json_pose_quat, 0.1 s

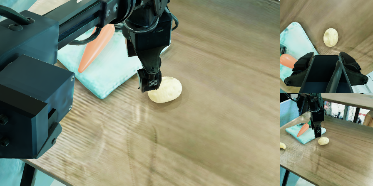R 351 46 72, 3 1 -100, -67 -75 -2, 55. Camera 29 -153 575, 47 29 -83, 53 -85 0
{"arm": {"position": [0.351, 0.046, 0.072], "rotation": [0.009, -0.934, 0.357, -0.010], "gripper": 0.055}}

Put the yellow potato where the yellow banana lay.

{"arm": {"position": [0.362, 0.024, 0.070], "rotation": [0.005, -0.934, 0.358, -0.005], "gripper": 0.056}}
